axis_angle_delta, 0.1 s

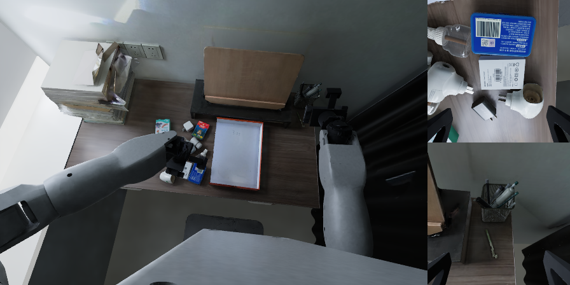R 595 -297 234, 79 -10 -61, -1 -99 15, 89. L 360 216 125, -1 0 -100, -98 19 1, 89. Base. Head 5 69. Camera 155 64 945, 35 4 -94, 10 -99 -1

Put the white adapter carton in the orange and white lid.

right position: 0.0 0.0 0.0
left position: 0.7 0.2 -0.2; rotation: 0.39 -0.92 0.08 0.9; gripper: 8.9
base: 0.0 0.0 0.0
head: 0.0 0.1
